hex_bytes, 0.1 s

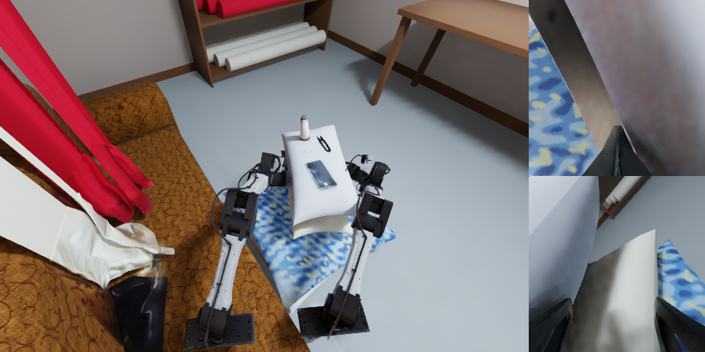R 376 877 755, -50 22 84, 68 69 23, 72. L 91 864 662, 62 66 41, 78 -50 -38, 0. Camera 1012, -2 78 62, 100 2 0

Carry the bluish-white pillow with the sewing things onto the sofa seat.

80A82E7ED7CB81780B4307FB7FF800800800800FFF
